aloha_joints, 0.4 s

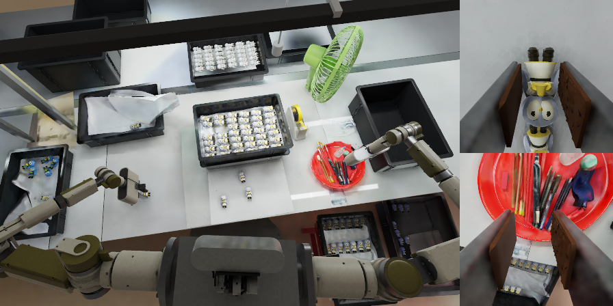R joints -8 18 -96 87 77 0, 448 -506 202, 8 3 -100, 40 -91 0, 27. L joints 35 12 -113 -84 56 47, 312 455 46, -6 -25 -97, -98 -17 10, 27. Camera 40 7 1273, 38 3 -93, 3 -100 -2
[0.616, 0.210, -1.967, -1.468, 0.973, 0.829, 0.32, -0.148, 0.319, -1.667, 1.510, 1.349, 0.000, 0.32]

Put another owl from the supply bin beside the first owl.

[0.652, 0.231, -1.940, -1.450, 0.944, 0.831, 0.17, -0.148, 0.319, -1.667, 1.510, 1.349, 0.000, 0.33]
